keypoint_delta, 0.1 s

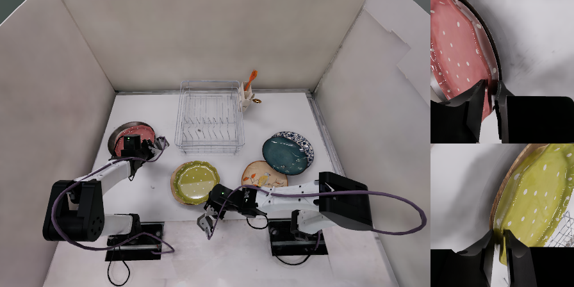R -11 806 242, -59 78 20, -64 -61 47, 15. L -324 799 432, 1 74 67, 55 56 -62, 16. Camera 852, 0 86 52, 100 0 0

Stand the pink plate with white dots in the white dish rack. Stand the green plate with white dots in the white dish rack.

R501499500494494505513513491 L500501499494494506511513487
